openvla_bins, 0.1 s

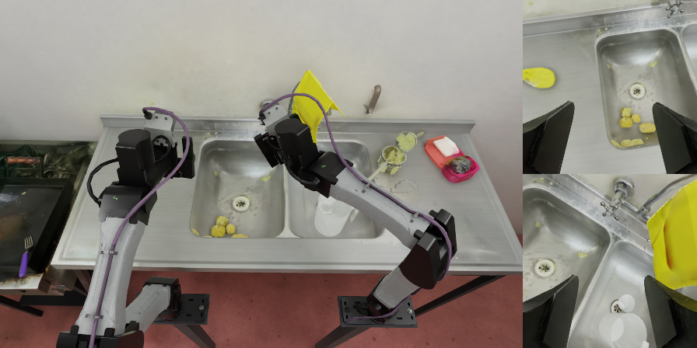R 57 -91 872, -25 -53 81, 86 -51 -7, 69. L -214 -49 800, 15 -53 83, 99 15 -8, 82. Camera 964, 1 -56 -83

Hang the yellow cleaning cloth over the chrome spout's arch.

129 131 124 127 127 129 255 128 128 128 128 128 128 244
